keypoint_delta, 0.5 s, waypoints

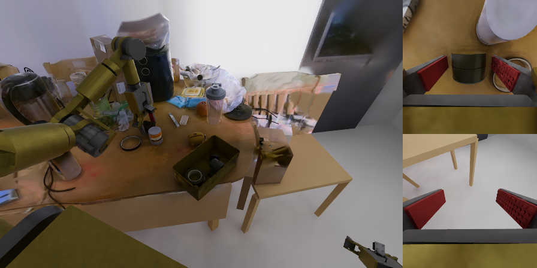R 621 813 271, 33 69 64, 91 -4 -42, 83. L -234 552 660, 9 100 -4, -33 0 -94, 76. Base. Head 24 42. Camera 578, 0 66 75, 100 0 0

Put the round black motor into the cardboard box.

R500500500 L500501500509499529490499472 B500500500 E500500
